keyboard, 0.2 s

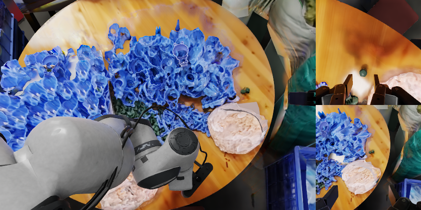R 366 555 295, -3 88 48, 100 2 4, 88. L 58 915 188, 0 100 0, -68 -1 -73, 41. Camera 965, 0 90 44, 100 0 0

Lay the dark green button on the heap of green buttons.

L> x1
